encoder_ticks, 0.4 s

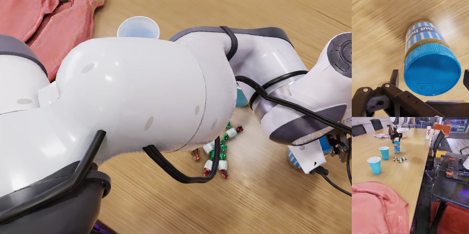R joints -21 60 -1 -71 2 144 -4, 744 -291 125, 20 -8 -98, 34 94 -1, 88. Camera 299 -316 921, 30 30 -91, 70 -72 0
1813,2731,2034,1238,2067,3689,2005,88

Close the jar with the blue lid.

1813,2597,2034,1131,2067,3660,2003,88
